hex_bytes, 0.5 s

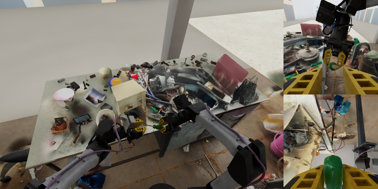R 121 666 357, -67 74 -3, 20 14 -97, 22. L 17 584 323, 94 1 35, 35 -7 -93, 30. Camera 856, 2 74 67, 100 -2 0

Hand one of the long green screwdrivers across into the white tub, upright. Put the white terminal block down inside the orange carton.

800800800800800800E757FB7FF803813819805AEA
